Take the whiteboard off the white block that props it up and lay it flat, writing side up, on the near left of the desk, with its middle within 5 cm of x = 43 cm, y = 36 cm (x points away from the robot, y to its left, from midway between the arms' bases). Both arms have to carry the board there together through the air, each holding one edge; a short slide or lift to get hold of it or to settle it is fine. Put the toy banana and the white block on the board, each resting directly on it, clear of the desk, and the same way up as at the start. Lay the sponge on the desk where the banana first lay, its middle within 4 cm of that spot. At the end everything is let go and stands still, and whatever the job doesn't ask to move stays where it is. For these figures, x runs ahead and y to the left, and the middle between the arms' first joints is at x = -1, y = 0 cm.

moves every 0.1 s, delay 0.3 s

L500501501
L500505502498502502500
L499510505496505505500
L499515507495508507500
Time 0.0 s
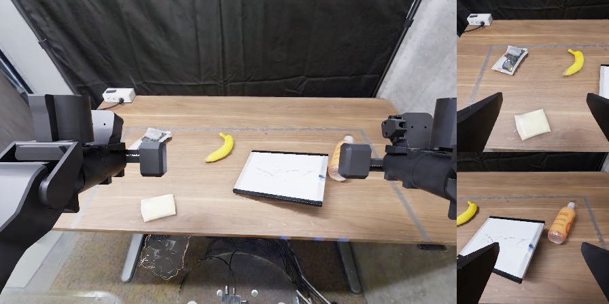C547 R574585327502561580600501497086 L448585329501561580600500498087

L499520509493510508500
L499524510492512509500
L498527511491515510500
L497530510490517511500
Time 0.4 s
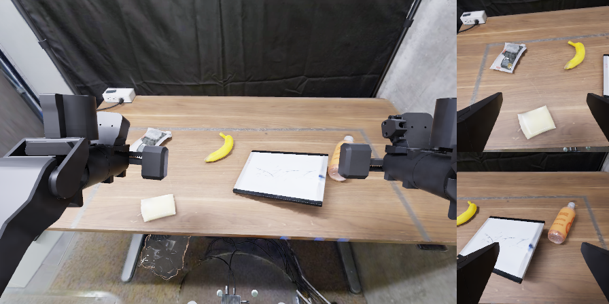C547 R574585327502561580600501497086 L448591331504566575599508488087

L497533510490518510500
L497535510490519510500
L497537509490521509500
L496538507491522508500
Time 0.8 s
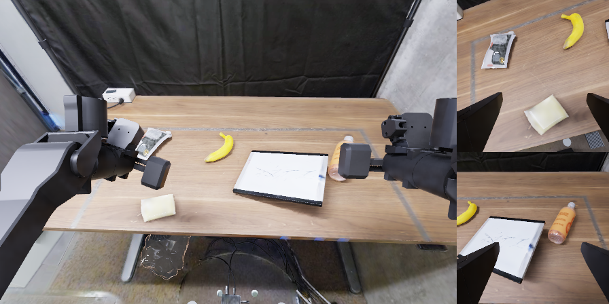C547 R574585327502561580600501497086 L447603335509577564592518465087

L496538505491522506500
L496537504492523505500
L497536503493522503500
L497535502494521502500
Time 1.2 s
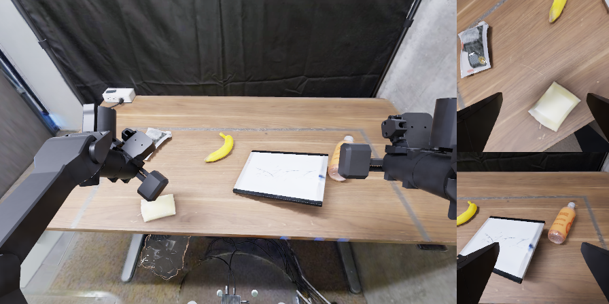C547 R574585327502561580600501497086 L445618339517585549575521437087

L496532500495520501500
L496530499496519499500
L497527499498518499500
L498523499499515498500
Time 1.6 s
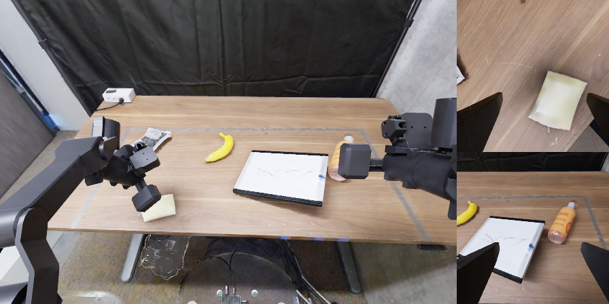C547 R574585327502561580600501497086 L444632339527590534552516416087

L499521497498513498500
L499516498499510498500
L499511499500507499500
L499507499500504500500
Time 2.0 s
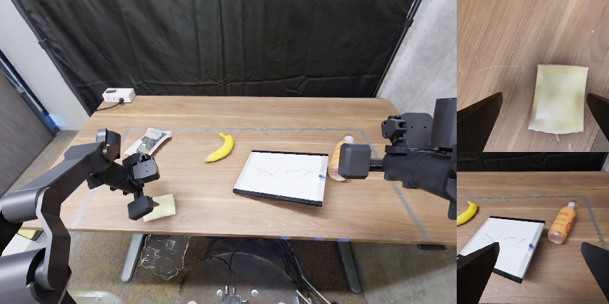C547 R574585327502561580600501497086 L443641339535590525535513407087

L499503500
hold
hold
hold
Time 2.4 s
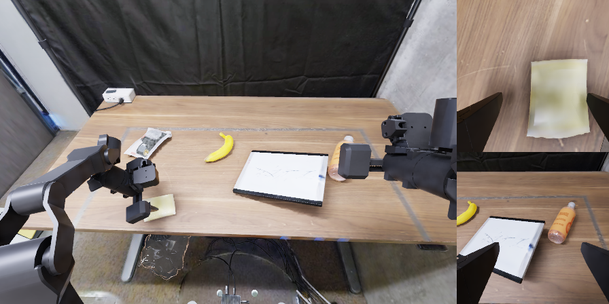C547 R574585327502561580600501497086 L443645338539590521527511404087

hold
L501510496497500499500
L503530487491501498500
L504535484490501497500
L503520490494501498500
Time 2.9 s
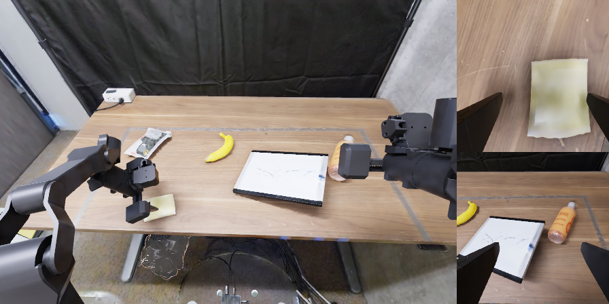C547 R574585327502561580600501497086 L443646338539590521527511404087

L501504498
hold
hold
hold
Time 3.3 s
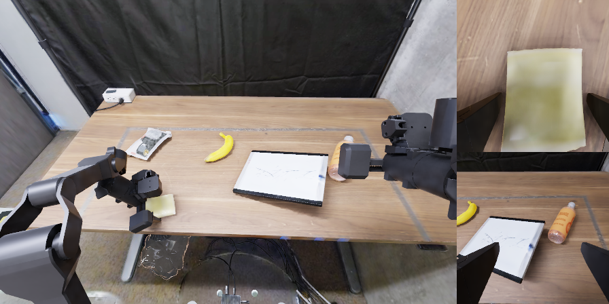C547 R574585327502561580600501497086 L444655334541590512526501403087

hold
L500500500500500500460
L500500500500500500460
L501500500500500500460
L500500500500500500460
